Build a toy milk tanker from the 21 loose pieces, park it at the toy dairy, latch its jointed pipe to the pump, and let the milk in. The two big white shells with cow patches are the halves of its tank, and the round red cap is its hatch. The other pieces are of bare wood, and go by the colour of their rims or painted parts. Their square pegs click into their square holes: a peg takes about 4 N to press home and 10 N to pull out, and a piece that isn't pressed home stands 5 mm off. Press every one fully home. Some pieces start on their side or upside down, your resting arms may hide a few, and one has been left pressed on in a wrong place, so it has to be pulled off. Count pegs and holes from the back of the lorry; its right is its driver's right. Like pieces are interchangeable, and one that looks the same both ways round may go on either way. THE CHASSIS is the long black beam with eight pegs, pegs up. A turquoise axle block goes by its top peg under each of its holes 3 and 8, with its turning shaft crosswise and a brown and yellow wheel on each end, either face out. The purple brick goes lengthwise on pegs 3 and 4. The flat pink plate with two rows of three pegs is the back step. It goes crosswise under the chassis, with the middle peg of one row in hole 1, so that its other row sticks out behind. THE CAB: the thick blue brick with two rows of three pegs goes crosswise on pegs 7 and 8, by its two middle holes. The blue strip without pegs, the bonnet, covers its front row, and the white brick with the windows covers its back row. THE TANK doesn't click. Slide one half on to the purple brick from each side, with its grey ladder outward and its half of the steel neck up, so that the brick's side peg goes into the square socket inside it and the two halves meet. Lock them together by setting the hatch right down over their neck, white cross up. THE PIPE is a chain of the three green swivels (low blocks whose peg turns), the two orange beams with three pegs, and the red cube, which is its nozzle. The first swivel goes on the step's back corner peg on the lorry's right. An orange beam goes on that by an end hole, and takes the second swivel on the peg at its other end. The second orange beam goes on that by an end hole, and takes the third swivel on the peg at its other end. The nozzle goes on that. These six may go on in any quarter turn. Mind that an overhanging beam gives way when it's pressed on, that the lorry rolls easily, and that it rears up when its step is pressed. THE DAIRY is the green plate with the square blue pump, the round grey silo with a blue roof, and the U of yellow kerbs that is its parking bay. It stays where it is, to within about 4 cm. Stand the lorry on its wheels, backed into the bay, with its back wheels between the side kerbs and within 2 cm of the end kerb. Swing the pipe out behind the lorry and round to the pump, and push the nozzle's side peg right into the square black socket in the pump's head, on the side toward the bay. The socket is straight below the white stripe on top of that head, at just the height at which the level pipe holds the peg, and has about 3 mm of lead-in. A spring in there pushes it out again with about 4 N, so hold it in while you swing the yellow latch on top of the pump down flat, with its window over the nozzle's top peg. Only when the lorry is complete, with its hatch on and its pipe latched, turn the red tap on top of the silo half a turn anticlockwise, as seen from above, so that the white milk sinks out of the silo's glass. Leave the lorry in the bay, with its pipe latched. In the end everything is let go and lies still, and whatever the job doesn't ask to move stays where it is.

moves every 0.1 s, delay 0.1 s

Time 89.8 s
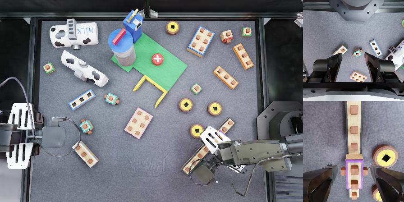C583 R554694235498600501573502431052 L423666245500600499499501600053

R485462519500511499500
R472479538500520499500
R471507540499521500500
R479530531499515499500
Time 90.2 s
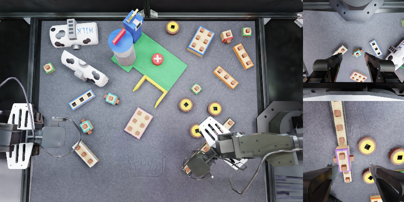C583 R547685245498600502560502420052 L423666245500600499499501600053

R489540513499508499500
R496542503499503499500
R502537499
R503532499
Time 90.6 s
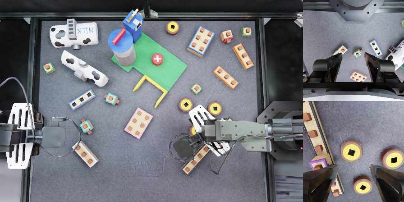C583 R542697248497600502556503417052 L423666245500600499499501600053

R505521499
R505511499
R504505499
R505505499
